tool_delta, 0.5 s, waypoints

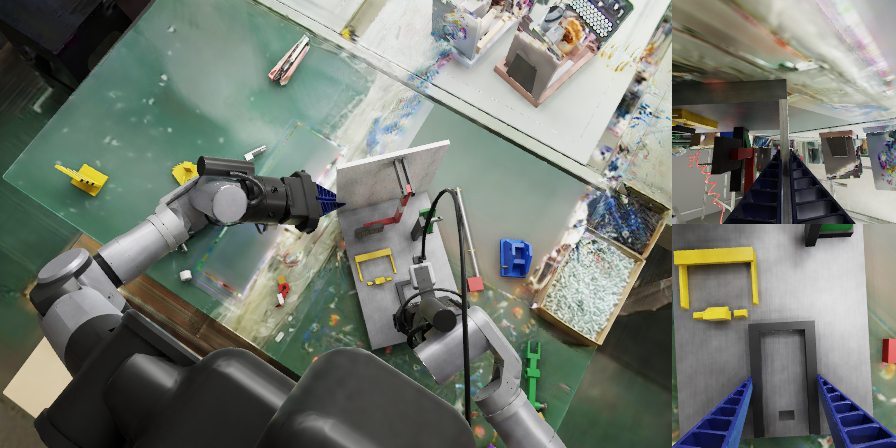R 167 1091 144, -9 92 38, 98 0 22, 64. L 8 1053 353, 76 63 16, -22 1 98, 9. Camera 1130, 0 96 28, 100 0 0

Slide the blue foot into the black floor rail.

R507499501498501504489 L484512507502498503491
